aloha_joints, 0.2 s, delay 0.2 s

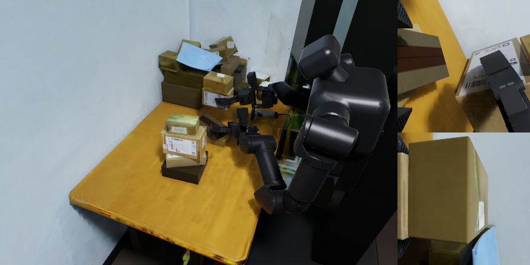R joints 18 -25 2 -146 -33 40 -31, 482 -242 199, 96 -4 -27, -4 -100 0, 78. L joints -11 10 -53 -113 3 44 22, 451 -156 89, 83 -44 -34, -53 -81 -26, 108. Camera 108 913 906, 31 -73 -61, -92 -39 0
[-0.186, 0.166, -0.921, -1.979, 0.056, 0.764, 0.375, 1.00, 0.318, -0.428, 0.033, -2.546, -0.578, 0.699, -0.548, 0.72]

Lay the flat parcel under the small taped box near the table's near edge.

[-0.220, 0.178, -0.937, -1.946, 0.091, 0.743, 0.399, 1.00, 0.320, -0.429, 0.033, -2.548, -0.574, 0.694, -0.546, 0.57]
